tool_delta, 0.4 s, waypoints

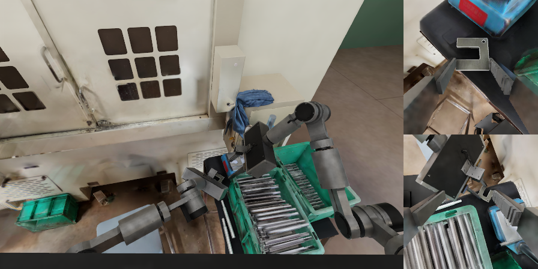R 118 573 384, -48 88 5, 9 0 100, 65. L 72 744 429, 35 78 51, 83 -1 -56, 45. Base. Camera 773, 1 72 69, 100 -2 0

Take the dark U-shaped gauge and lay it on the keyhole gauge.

L514502463476500531488 B500500500
